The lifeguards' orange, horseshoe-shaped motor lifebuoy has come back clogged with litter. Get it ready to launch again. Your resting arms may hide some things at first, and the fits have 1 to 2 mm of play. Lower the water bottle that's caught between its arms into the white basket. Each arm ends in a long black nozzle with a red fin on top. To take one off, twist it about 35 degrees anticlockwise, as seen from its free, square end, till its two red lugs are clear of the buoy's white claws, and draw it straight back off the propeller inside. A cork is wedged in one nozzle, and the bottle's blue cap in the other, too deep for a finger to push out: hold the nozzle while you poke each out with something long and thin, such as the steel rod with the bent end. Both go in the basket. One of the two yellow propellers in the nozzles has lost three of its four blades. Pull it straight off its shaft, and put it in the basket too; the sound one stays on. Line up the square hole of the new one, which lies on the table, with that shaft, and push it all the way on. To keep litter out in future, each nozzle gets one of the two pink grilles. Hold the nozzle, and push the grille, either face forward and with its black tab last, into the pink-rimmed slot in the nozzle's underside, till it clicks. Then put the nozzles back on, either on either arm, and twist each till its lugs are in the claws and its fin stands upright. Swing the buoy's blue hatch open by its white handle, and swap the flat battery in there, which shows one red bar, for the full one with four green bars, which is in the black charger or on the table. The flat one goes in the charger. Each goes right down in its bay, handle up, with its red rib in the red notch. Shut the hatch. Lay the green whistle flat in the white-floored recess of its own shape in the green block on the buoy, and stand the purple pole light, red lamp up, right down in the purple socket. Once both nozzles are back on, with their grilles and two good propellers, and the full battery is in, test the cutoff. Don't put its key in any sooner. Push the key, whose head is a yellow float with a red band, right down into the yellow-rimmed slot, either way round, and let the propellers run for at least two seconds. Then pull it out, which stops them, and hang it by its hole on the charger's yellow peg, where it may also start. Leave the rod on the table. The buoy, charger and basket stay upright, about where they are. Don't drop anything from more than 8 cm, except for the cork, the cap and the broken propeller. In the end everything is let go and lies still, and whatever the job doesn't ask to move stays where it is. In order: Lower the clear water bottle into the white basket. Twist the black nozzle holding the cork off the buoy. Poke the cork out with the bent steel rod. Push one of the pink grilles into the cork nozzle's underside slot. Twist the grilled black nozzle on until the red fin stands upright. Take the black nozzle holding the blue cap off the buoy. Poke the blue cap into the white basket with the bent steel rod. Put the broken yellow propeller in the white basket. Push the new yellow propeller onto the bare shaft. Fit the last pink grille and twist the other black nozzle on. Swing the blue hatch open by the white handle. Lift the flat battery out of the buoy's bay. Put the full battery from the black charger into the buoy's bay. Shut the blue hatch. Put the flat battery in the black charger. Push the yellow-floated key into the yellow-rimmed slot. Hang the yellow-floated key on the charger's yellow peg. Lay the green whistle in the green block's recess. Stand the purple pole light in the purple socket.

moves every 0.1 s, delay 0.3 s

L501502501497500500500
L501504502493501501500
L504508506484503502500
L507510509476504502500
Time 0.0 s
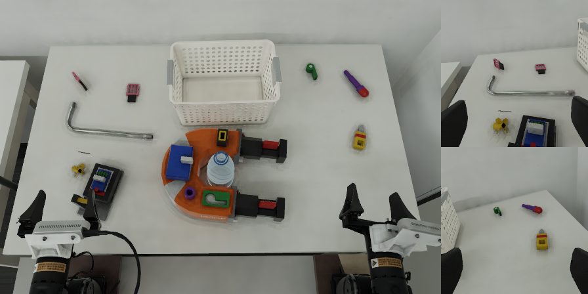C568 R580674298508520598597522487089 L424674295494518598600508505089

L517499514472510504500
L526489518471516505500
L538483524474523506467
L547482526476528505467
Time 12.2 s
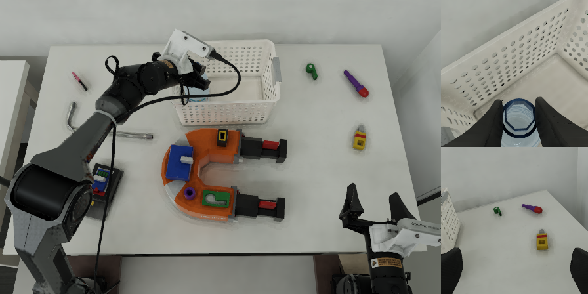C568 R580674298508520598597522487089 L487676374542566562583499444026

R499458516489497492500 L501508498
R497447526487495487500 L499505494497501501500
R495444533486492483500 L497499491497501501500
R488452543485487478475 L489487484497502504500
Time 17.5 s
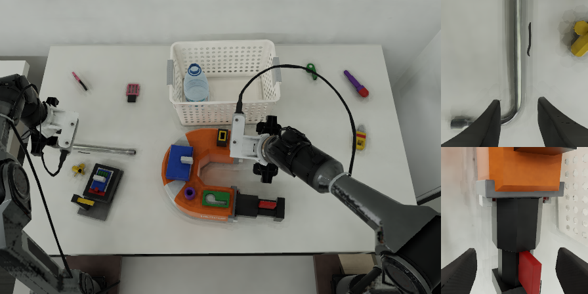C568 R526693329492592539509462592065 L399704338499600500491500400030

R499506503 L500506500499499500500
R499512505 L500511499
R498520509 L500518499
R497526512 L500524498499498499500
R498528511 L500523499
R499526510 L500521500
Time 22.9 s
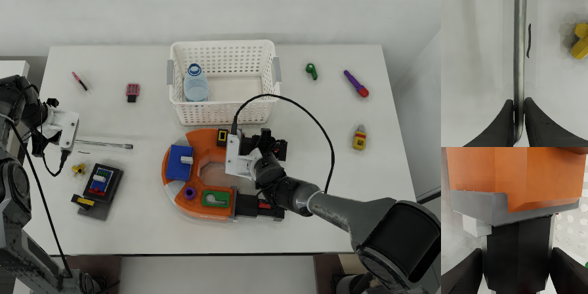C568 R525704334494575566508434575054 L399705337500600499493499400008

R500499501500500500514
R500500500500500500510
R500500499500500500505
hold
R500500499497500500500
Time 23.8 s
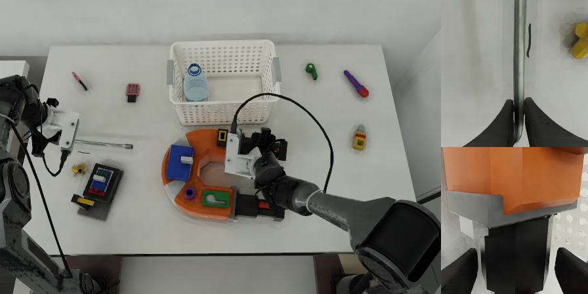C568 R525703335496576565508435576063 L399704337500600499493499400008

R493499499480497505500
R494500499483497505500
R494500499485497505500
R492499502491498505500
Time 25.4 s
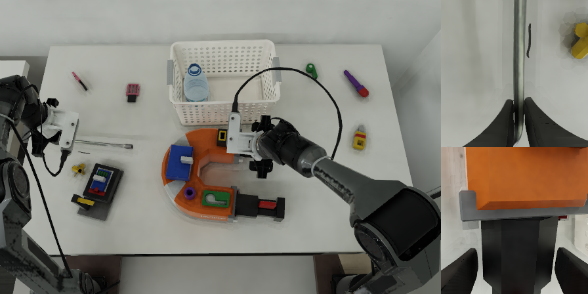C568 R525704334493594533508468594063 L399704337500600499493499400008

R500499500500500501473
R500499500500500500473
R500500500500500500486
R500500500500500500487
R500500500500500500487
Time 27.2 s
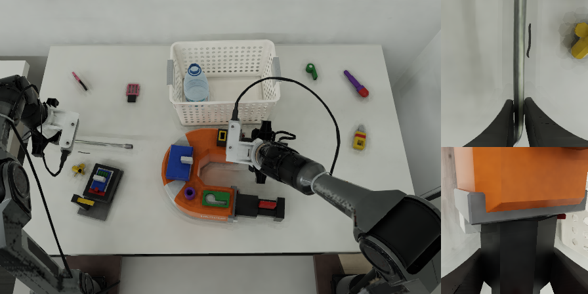C568 R525704334494585552509449585050 L399704337500600499493499400008

R501500500503499498490
R503500500
R506500500
R508500499500499498490
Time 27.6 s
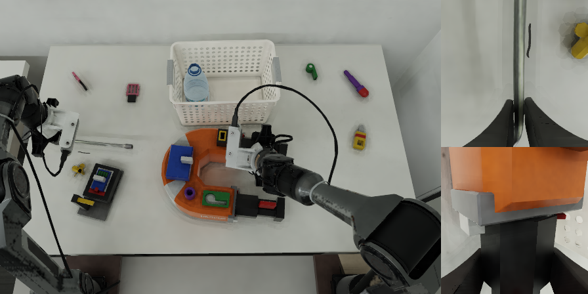C568 R525704334494582557509443582050 L399704337500600499493499400008

R510500499
R510499500500499497490
R508499500500500497490
R507500500500500497490
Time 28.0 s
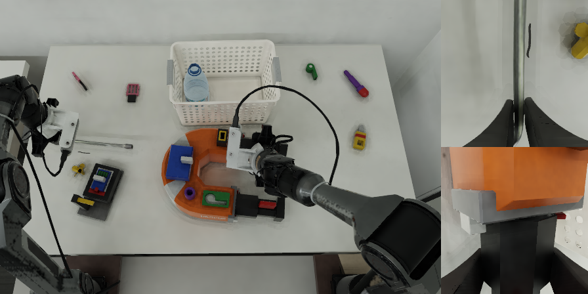C568 R525704334493582557509443582050 L399704337500600499493499400008

R506499500
R506499500
R506499500
R505500500
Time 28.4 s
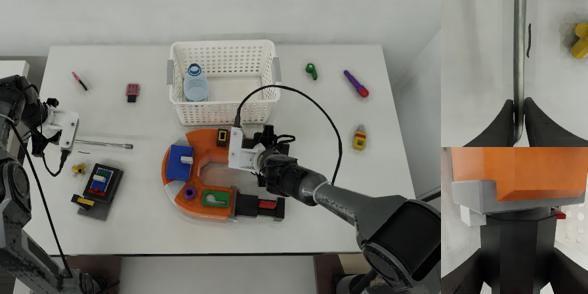C568 R526704334493582557509444582050 L399704337500600499493499400008

R505500500
R504500500
R503500500
hold
hold
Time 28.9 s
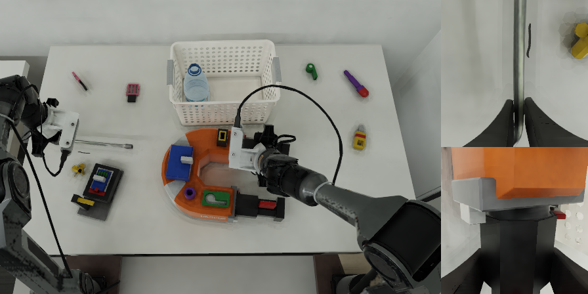C568 R526704334493582557508444582050 L399704337500600499493499400008

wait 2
L504495500502497499493
L508490500504494498493
L518476498509487494493
L527466497513480491493
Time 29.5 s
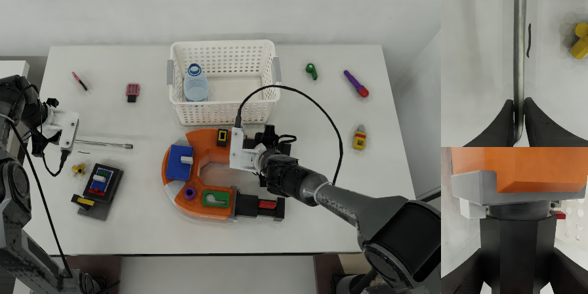C568 R527704334494582557508443582050 L399704338500600500493500400008

L538456495518474487493
L546450495520470484493
R504500499 L555450492520471480493
R508501499501500501490 L559452491520472477493
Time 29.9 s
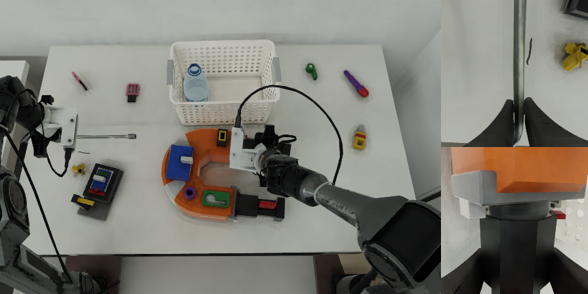C568 R527704334494582557507443582050 L405693335505599512511511401008

R512501499 L562456487518474474493
R512501500 L563458485517476472493
R515501499 L564461483514479469493
R520501498 L565463482512481467493
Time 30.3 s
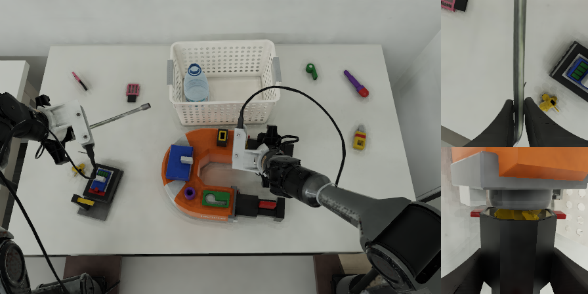C568 R530704334495582558507443582050 L423676328517592535542525413008

R522502497 L566467480507485465493
R521502497 L567470479503487463493
R514502498 L567474477497490461493
R509502498 L567476476493491460493
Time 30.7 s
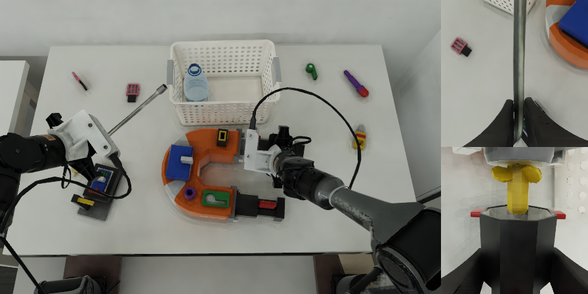C568 R538704334495581558508442581050 L445663316535579550563519425008

R501495500501501504490 L566481474486493461493
R495490501501504507490 L566484473480494462493
R490478503502510512490 L562491473473495465493
R487470505502515516490 L559495473468496468493
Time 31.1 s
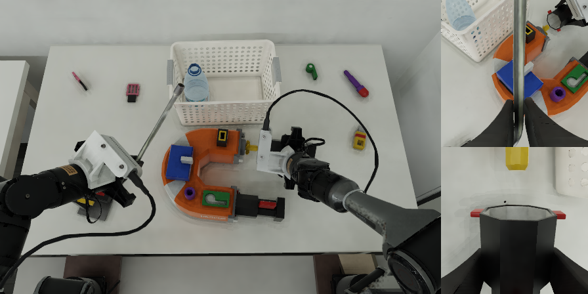C568 R543703333495581559509442581050 L467657302559565547568490428008

R483463508502518519490 L554501474464495473493
R481462509502518520490 L551506475462494477493
R479463509500517521490 L546514478459492483493
R477464509499516522490 L542520479456491487493
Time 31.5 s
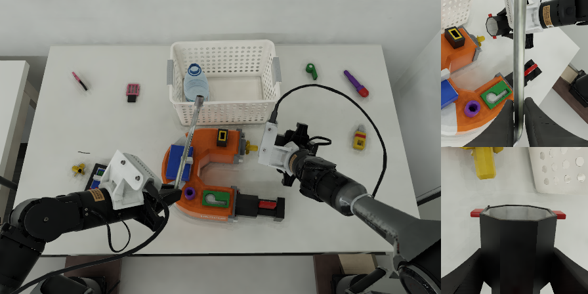C568 R542695334494578562528442576050 L485656287579555528558449437008

R475465510498515522490 L538525481455490492493
R473466510498514523490 L535529481455489495493
R472466511497513523490 L527523499465490498493
R471466512496512524490 L520517515476491499493
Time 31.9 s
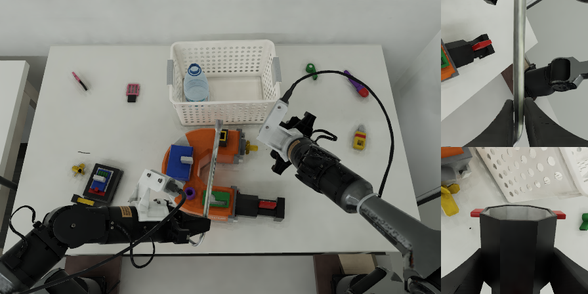C568 R538684337492578563554451568050 L497661275585552507551420467008

R469468513495512525490 L514510521486493499493
R469470515495511525490 L511504520492495498493
R471474517493511525490 L509500513495498498493
R471476517493510525490 L509500508495499498493
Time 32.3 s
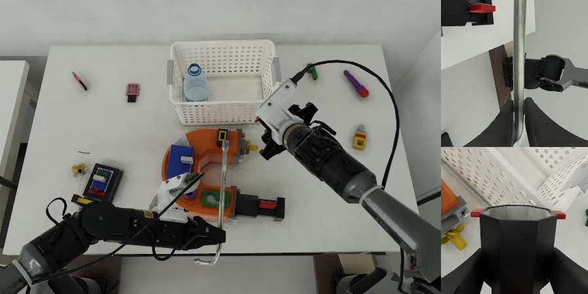C568 R532674338485579559574469560050 L502667275585553500553415495008

R471477518492510525490 L509500506495499498493
R470477518492509525490 L508501505495499498493
R470479519491509525490 L508501505495498498493
R470480519491508526490 L508501505495498498493
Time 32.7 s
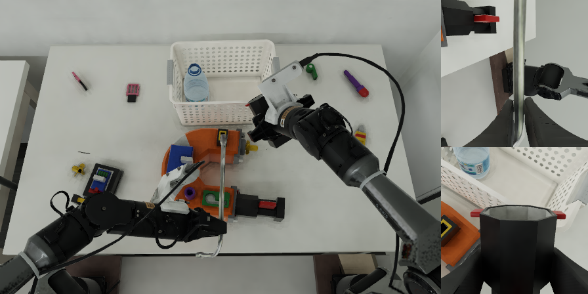C568 R525668341474582551587497549050 L502667277585552501552415496008

R469481519488508528490 L507500505496498498493
R468482519486508530490 L505499503
R467486519483508532490 L502499502
R466489519480508534490
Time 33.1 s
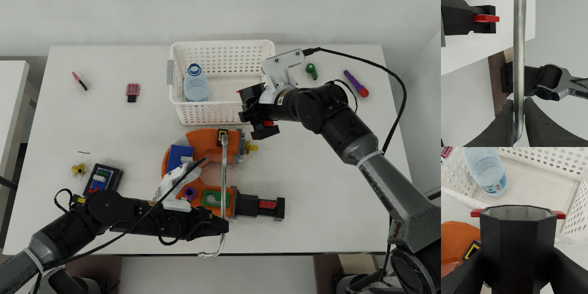C568 R519665344462582543589520541050 L504667278586551500551414500008

R468494517478508534490
R470496516477508534490
R474496513479507530490
R477495511482506527490
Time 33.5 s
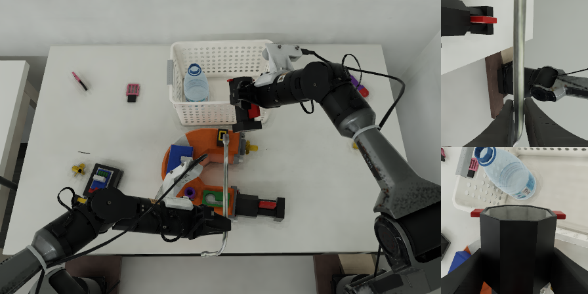C568 R512667347443578526582552524050 L505667278586551500551414501008

R481490509488504522490
R483486507492504518490
R485482506497503514490
R487480505499502512490
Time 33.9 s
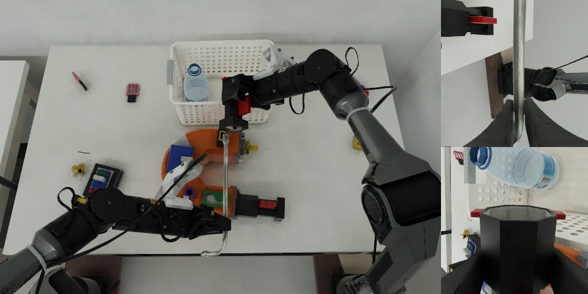C568 R508672349429569513570571504050 L505667278586551500551414501008

R488479505500502511490
R488480505500502510490
R488480504501502510490
R488480504500502510490
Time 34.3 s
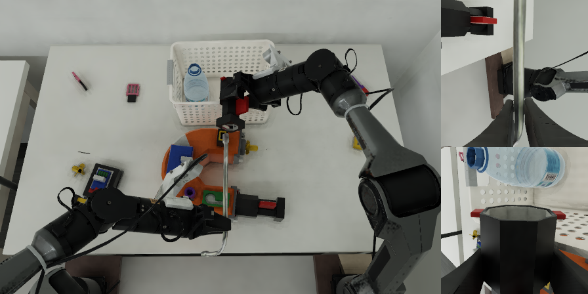C568 R507673350427567512568573501050 L505667278586551500551414501008

R490483503500502509490
R492486502500502507490
R495491501500502505490
R497494501
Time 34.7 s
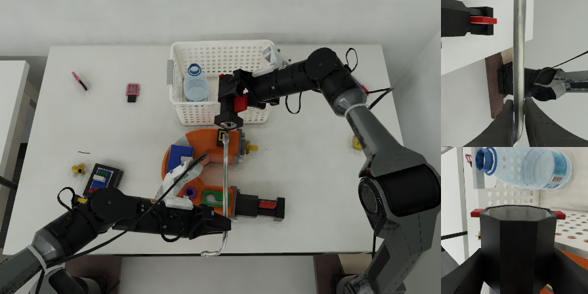C568 R505670351424564513564577501050 L505667278586551500551414501008

R499497500
hold
hold
hold
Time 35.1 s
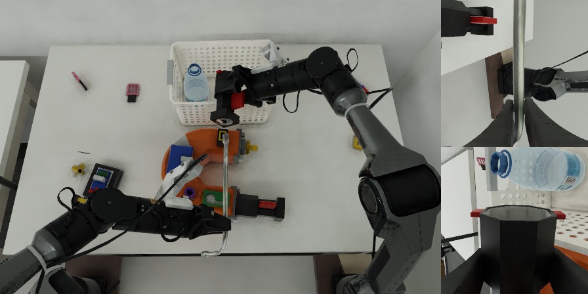C568 R504668351422561514561579499050 L505667278586551500551414501008

hold
L496503504501502501493
L491506507502503501493
L492506514502503500493
L494504518501504500493
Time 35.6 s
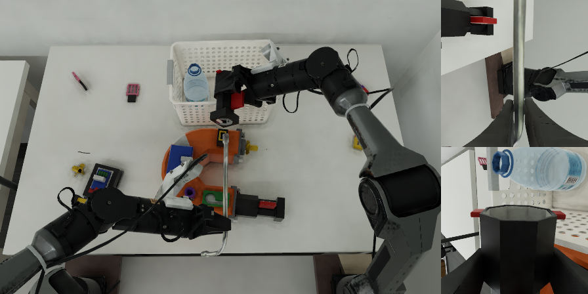C568 R504668351422561514561579499050 L504667279586551500551414500008

L498501522500504500493
L501498524500503499493
L502497524500503499493
L501497524500503499493
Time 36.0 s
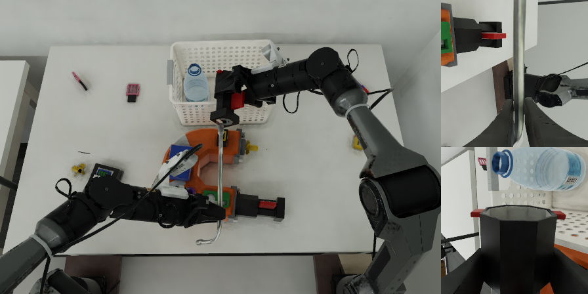C568 R504668351422561514561579499050 L502669286586552501552414499008

L501496523500503499493
L501496522500504499493
L500495520500503499493
R498500496 L499494520
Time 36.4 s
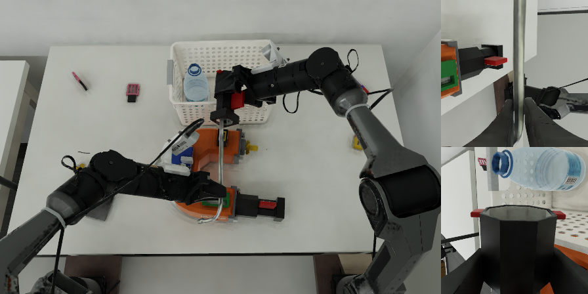C568 R504668351422561515561579499050 L502669296586552500552414498008

R498500496 L498493518
R498500496 L498492518
R498500498 L499492515
L500492513499503498493
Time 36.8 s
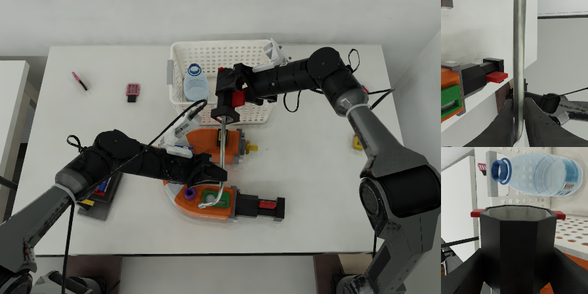C568 R504668352422560515561579499050 L502669305585552500552415497008

L501493512499503498493
L501494512499503498493
L501494511499502498493
L502493510499502498493
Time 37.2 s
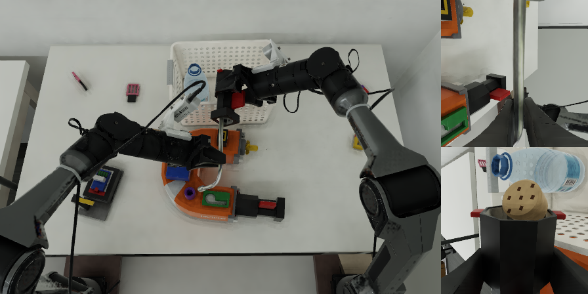C568 R504668351422560515561579499050 L502669313585552501552415497008

L501492505499503498493
L501491501499503498493
L500490496499503498493
L500490493499502498493
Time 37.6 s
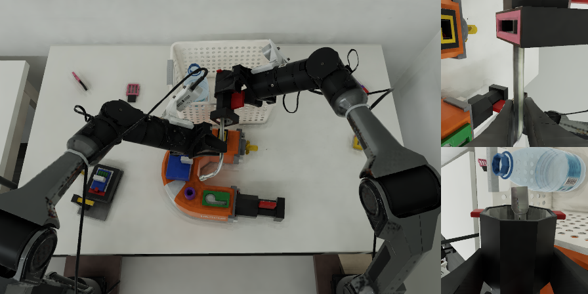C568 R504668351422560514561579499050 L503671320585552500552415498008

L500489491
L500490491
L500490491
L500490491
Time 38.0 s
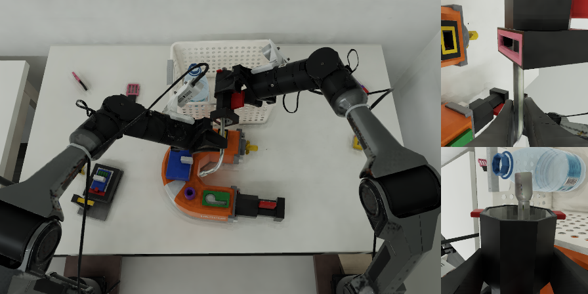C568 R504668351422560514561579499050 L503671321585552500552415497008

L500490492
L500492494
L499495496
L500498498
L500500500
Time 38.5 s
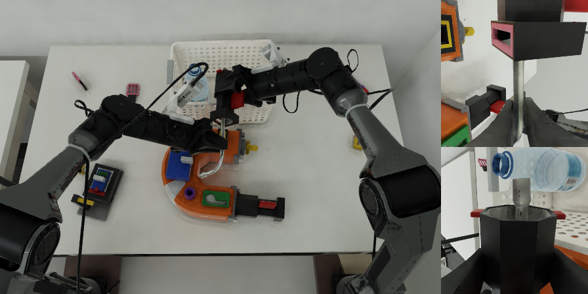C568 R504668351422560514561579499050 L503669319586551498551414498008

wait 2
L500501494
L500501489
L500501474
L502500463
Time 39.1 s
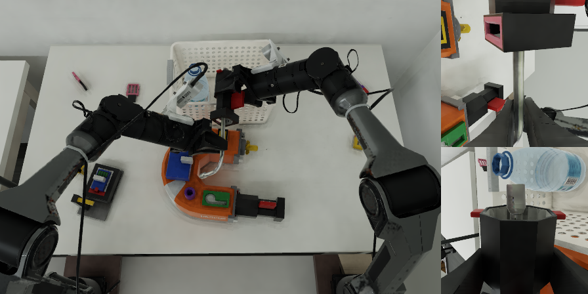C568 R504668351422560514561579499050 L503668318586551498551414498008

L503500454
L503501451
L501503449
L500504448500499500493
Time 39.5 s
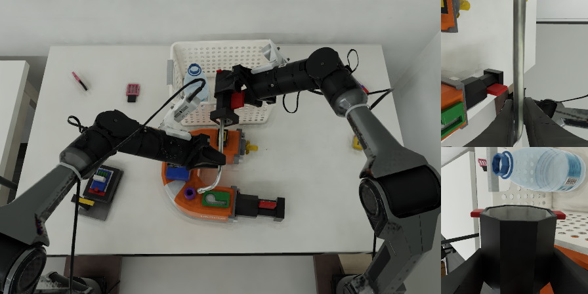C568 R504668351422560514561579499050 L502668306586551497551414498008

L499505449
L499506452
L500506461
L500506470
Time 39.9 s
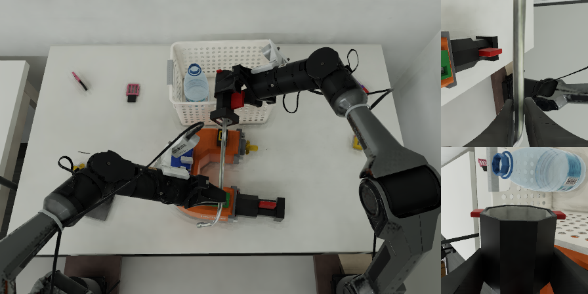C568 R504668351422560514561579499050 L502667287586550497550414496008

L501507482499498502493
L501507491499498503493
L502507500499497503493
L502507505500497503493
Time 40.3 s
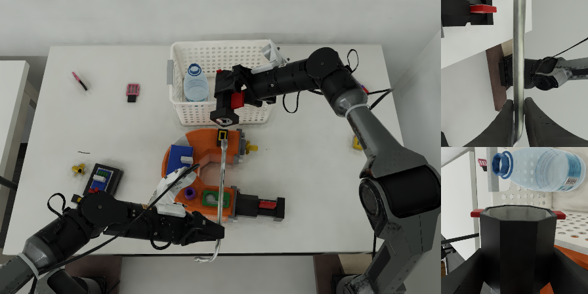C568 R504668351422560514561579499050 L501667272587549496549413496008

L502509508501498503493
L502509508501498503493
L502509508501498503493
L502509508501498503493
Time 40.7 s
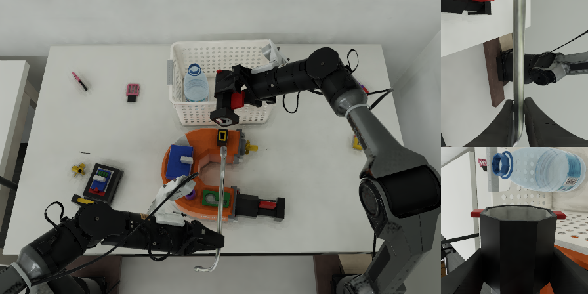C568 R504668351422560514561579499050 L501666270587549496549413498008

L502508507501499503493
L501506504
L501503502
hold
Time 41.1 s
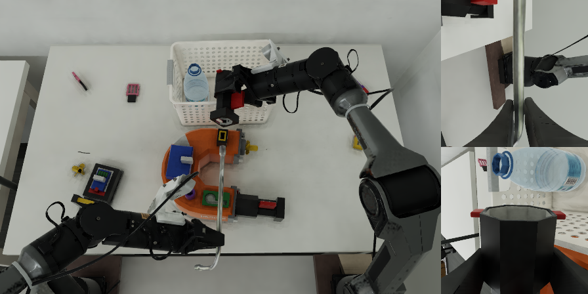C568 R504668351422560514561579499050 L502668272586550498550414498008

hold
hold
hold
hold
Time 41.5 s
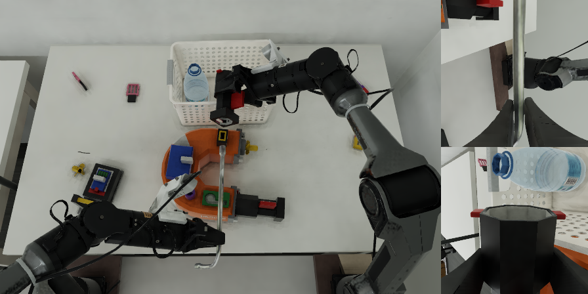C568 R504668351422560514561579499050 L502669272586551498551414498008

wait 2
L498496502504500499493
L496492504508501499493
L489480510518502498493
L483469515528502498493
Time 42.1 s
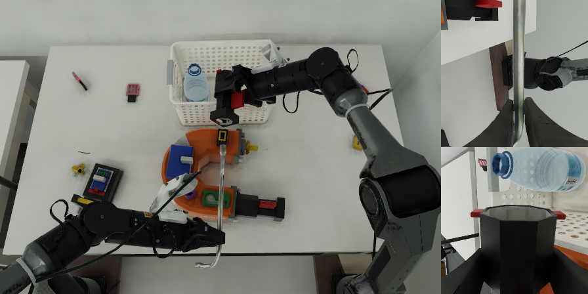C568 R504668351422560514561579499050 L502669272586551498551414497008

R501497496499501500490 L477462521536502499493
R502493491498502501490 L473461523541502501493
R504484478496506502490 L467465528542501505493
R505477467494509504490 L463469532542498509493
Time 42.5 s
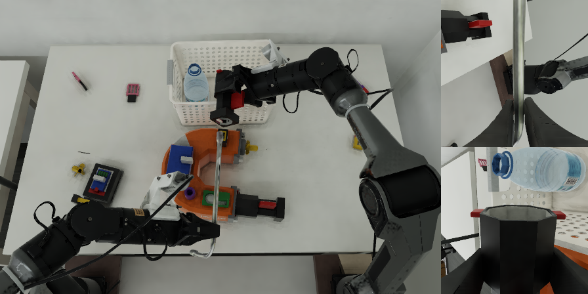C568 R504668351422560515561579499050 L498661277587549509550417473008

R507470455492514505490 L458475538540495514493
R508466448491517507490 L454479544539492518493
R509467443489519508490 L449486549535491523493
R510470442488520508490 L444492553532490527493
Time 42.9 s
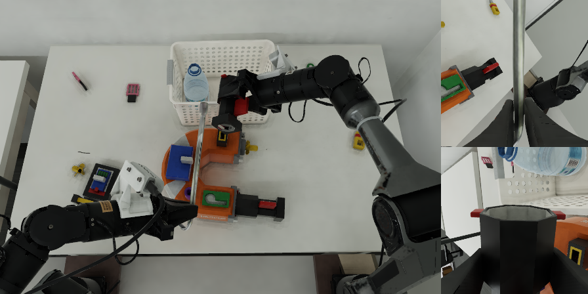C568 R506660340421559518558581489050 L486651285583548529555443438008

R510477443487521507490 L439501556526491531493
R511484446487522506490 L436508559520492534493
R511491455488521505490 L435517560512496535493
R510496463489520504490 L434524561505498535493
